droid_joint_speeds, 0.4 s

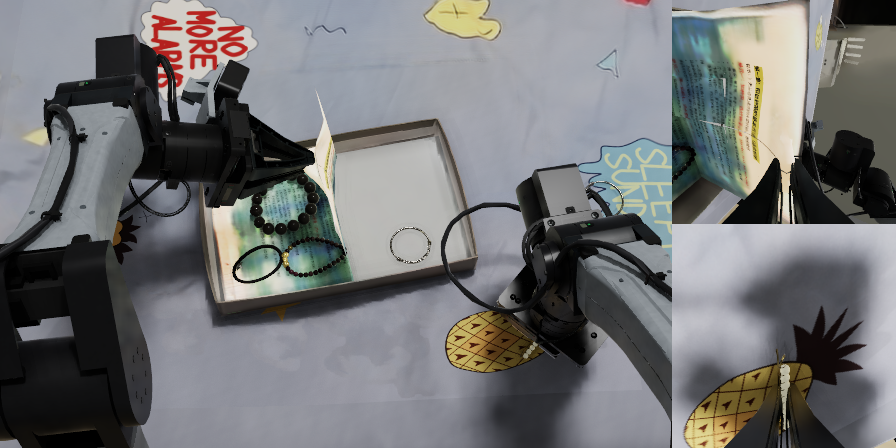R joints 8 87 48 -49 2 51, 242 -172 284, 4 -3 -100, -69 -73 -1, 6. L joints 4 113 86 -57 65 -10, 394 79 411, 11 -90 -42, 12 -41 91, 8. Camera 0 18 1122, 41 3 -91, -3 -100 -5

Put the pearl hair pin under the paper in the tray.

[0.01, -0.18, 0.54, -0.67, -0.01, -0.24, 0.99, 0.00, 0.00, 0.00, 0.00, 0.00, 0.00, 0.97]
